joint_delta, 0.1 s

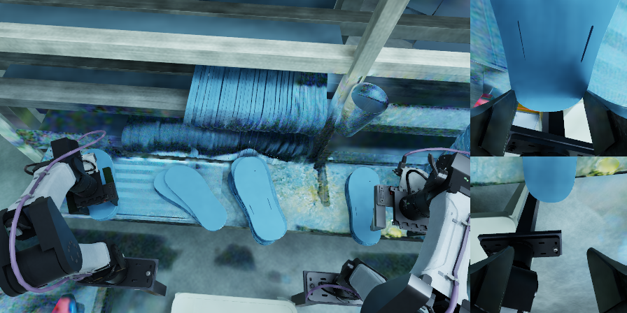R joints -33 64 59 -77 -5 -27, 134 -396 161, 17 -1 -99, -9 -100 -1, 86. L joints 27 76 39 -43 0 2, 176 399 41, 16 7 -98, 42 -91 0, 77. Camera -93 1 858, 50 1 -87, 7 -100 3

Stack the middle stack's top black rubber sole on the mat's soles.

R500500500500500500501 L500504498501498500510
